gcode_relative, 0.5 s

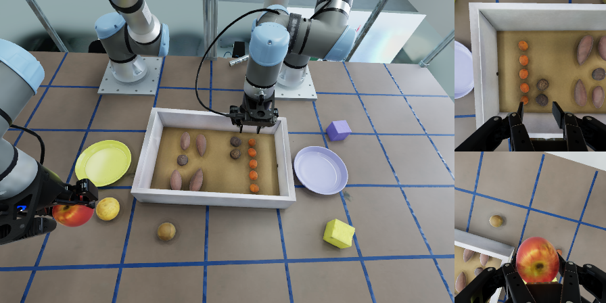R 682 -285 224, -1 0 -100, 28 -96 0, 66. L 416 132 168, 0 0 -100, -5 -100 0, 53. Camera 813 20 708, -50 6 -86, 2 100 6

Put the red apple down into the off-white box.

T1 G91 G1 X-54.4 Y138.9 Z-0.6 A0.0 B-0.3 C-9.4 S47.7
T2 G91 G1 X5.8 Y103.3 Z0.8 A0.0 B0.0 C0.0 S52.9
